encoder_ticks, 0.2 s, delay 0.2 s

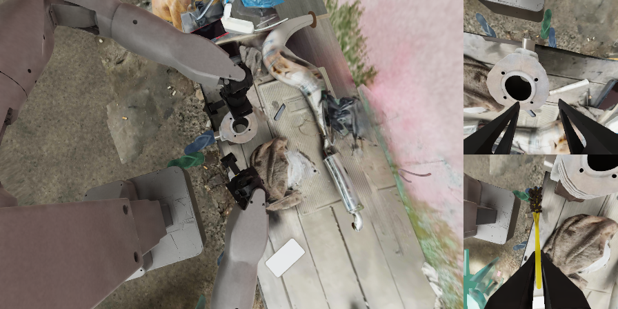R joints -38 -27 63 102 33 -44 88, 450 55 154, -8 21 -97, 95 32 -1, 9. L joints 46 62 -66 -103 -31 -40 74, 505 299 159, -2 -5 -100, -19 98 -4, 65. Camera 411 32 965, 4 14 -99, 96 -28 0
1612,1745,2761,3209,2427,1552,3050,9,2569,2756,1298,877,1698,1588,2887,65

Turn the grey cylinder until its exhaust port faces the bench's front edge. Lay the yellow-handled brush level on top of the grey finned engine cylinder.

1567,1810,2806,3146,2410,1534,3035,0,2540,2877,1338,850,1815,1705,2819,66
